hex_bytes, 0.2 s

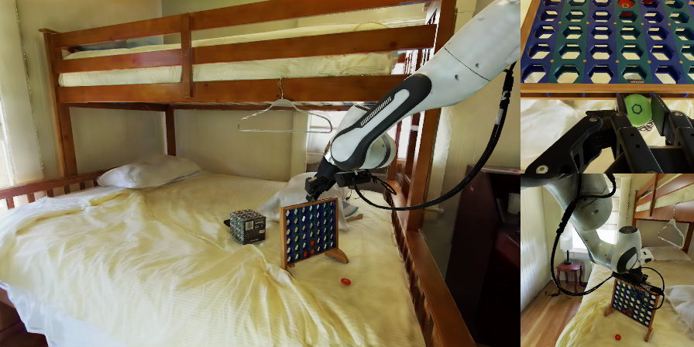R 188 261 854, -29 86 41, -83 -2 -56, 30. Camera 522, 0 21 98, 100 -2 0

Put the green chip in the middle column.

80480080B800800800FFF
